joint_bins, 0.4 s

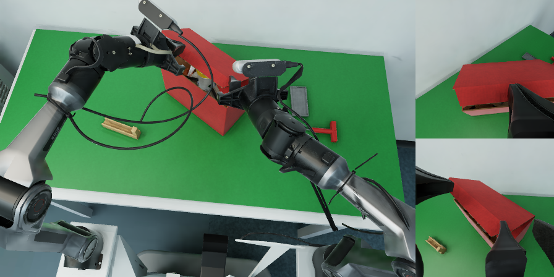R joints 50 82 -68 -49 35 70, 343 -52 283, 81 28 -52, 24 -96 -14, 39. L joints -17 90 -84 -30 40 38, 416 92 293, 60 -53 -60, -67 -74 -2, 0. Camera -30 1 861, 38 2 -93, 7 -100 0

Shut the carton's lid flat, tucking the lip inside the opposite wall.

111 111 150 158 86 124 102 120 161 76 145 142 105 0
